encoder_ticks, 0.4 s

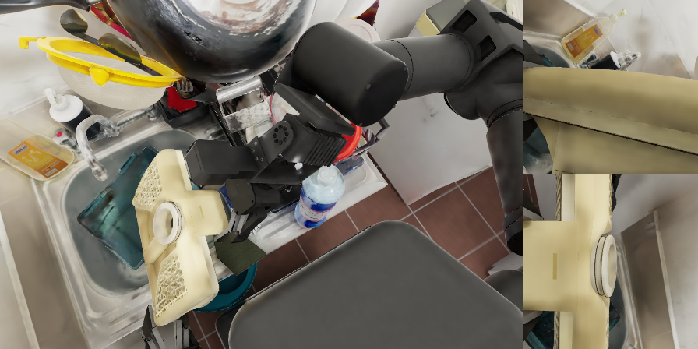R joints -71 -40 60 -130 -110 67 -20, 287 52 271, 6 69 -72, 98 -17 -9, 77. L joints 85 23 1 -150 -21 -5 19, 201 215 167, 97 -10 -24, -20 -87 -45, 34. Camera 159 36 792, 27 -15 -95, -49 -87 0
1243,1596,2726,564,801,2813,1818,77,3014,2307,2062,336,1810,1990,2261,34

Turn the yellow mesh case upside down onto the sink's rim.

1231,1609,2716,585,717,2743,1736,73,3005,2313,2029,295,2072,2041,2136,0
